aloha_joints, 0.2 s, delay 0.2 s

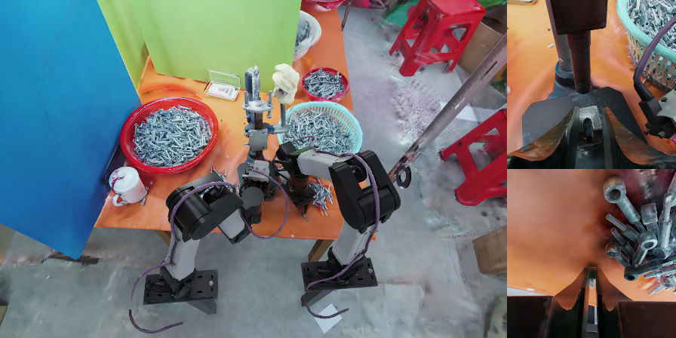R joints 21 99 52 -47 0 -5, 208 -154 13, -5 -3 -100, 44 -90 0, 6. L joints -53 113 27 83 -40 -1, 331 -25 89, 98 -21 -3, -22 -98 -1, 21. Camera -154 24 894, 52 -3 -85, -7 -100 -1
[-0.923, 1.970, 0.474, 1.450, -0.706, -0.022, 0.24, 0.371, 1.724, 0.910, -0.820, 0.007, -0.086, 0.07]

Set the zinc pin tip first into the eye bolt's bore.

[-0.901, 1.848, 0.430, 1.314, -0.579, -0.045, 0.25, 0.353, 1.555, 0.830, -0.708, -0.035, -0.065, 0.00]
